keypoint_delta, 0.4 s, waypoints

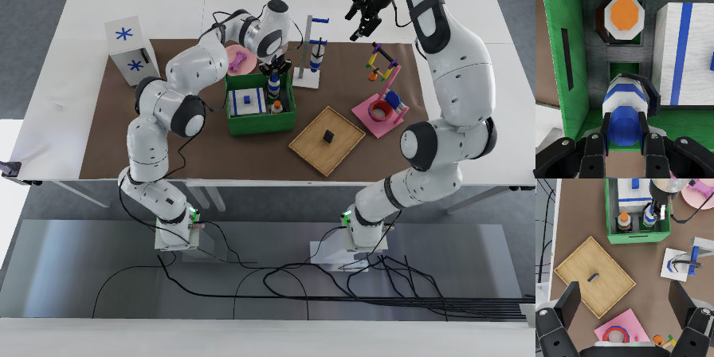R 265 688 769, -44 90 -3, -7 0 100, 86. L 37 1013 852, -1 100 2, -99 0 -13, 29. Camera 1193, 1 93 36, 100 -1 0

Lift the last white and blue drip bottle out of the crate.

R500500500500500495500500504 L485366492547501490486499494
